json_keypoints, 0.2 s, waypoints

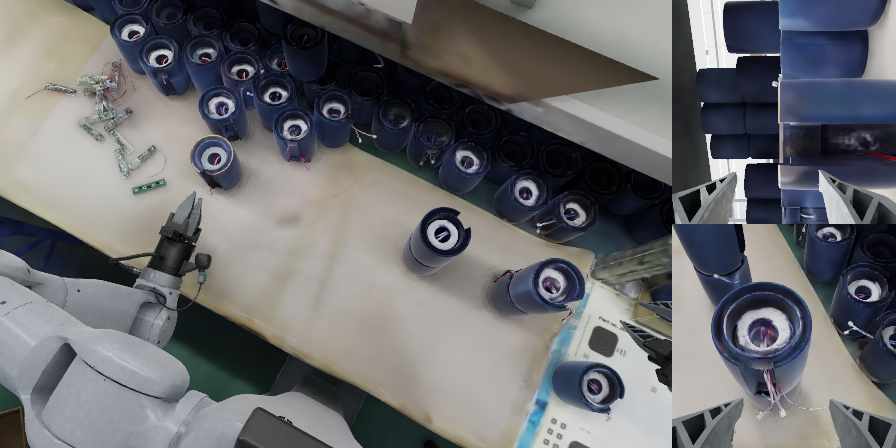R 390 -355 306, 26 56 -79, 91 -42 0, 40. L 276 399 114, 99 16 1, 1 0 -100, 39. Camera 153 19 1008, 22 11 -97, 45 -89 0
{"right": {"points": [358.8, -421.6, 400.3, 362.5, -342.1, 305.5, 417.1, -367.5, 305.5]}, "left": {"points": [157.6, 379.4, 112.7, 276.1, 399.2, 83.9, 275.8, 399.0, 143.2]}}

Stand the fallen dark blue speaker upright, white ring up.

{"right": {"points": [358.7, -421.5, 400.1, 362.4, -341.9, 305.4, 417.2, -367.4, 305.4]}, "left": {"points": [143.3, 378.3, 122.0, 261.7, 398.4, 92.6, 261.4, 398.0, 152.8]}}
